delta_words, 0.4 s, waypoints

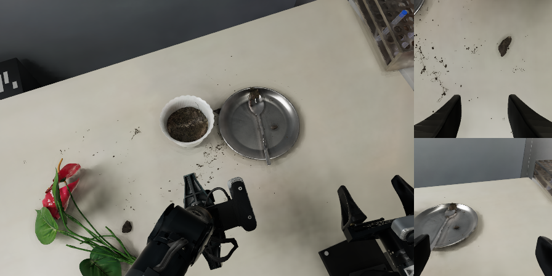R 297 573 140, -21 25 95, 98 7 20, 100. L 4 640 103, 15 96 25, 29 20 -94, 43. Camera 749, 0 92 38, 100 0 0

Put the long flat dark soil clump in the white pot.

L right 52 down 61 away 7 tipnear 9 cw 13 tipleft 5 close 1
